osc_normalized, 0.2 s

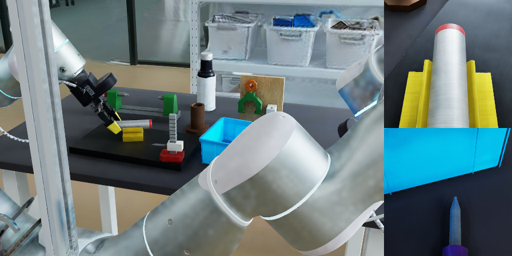R 503 -427 16, 36 61 -71, 86 -51 0, 41. L 543 163 60, 21 -53 -82, -93 -37 0, 51. Camera -563 -394 560, 88 27 -39, 29 -96 -1

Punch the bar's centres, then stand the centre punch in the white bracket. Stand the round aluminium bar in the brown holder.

[0.001, -0.001, 0.002, 0.000, 0.000, 0.000, 1.00, 0.000, 0.001, 0.007, -0.004, -0.008, -0.002, 0.73]
